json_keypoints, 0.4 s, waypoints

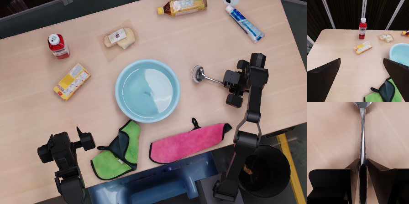R 398 -410 36, 18 30 -94, 82 -57 -2, 14. L 354 252 299, 79 0 -62, 1 -100 2, 86. Camera 83 12 1991, 17 -5 -98, -28 -96 0
{"right": {"points": [376.5, -445.3, 148.2, 384.3, -400.2, 36.0, 412.0, -419.2, 35.3]}, "left": {"points": [259.1, 252.1, 372.7, 354.3, 198.7, 299.9, 353.0, 304.7, 297.8]}}

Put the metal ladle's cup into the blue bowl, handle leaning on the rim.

{"right": {"points": [382.3, -402.7, 233.1, 400.6, -361.9, 121.2, 417.4, -372.8, 121.8]}, "left": {"points": [259.1, 252.0, 372.9, 354.4, 198.8, 300.0, 353.0, 304.7, 297.9]}}
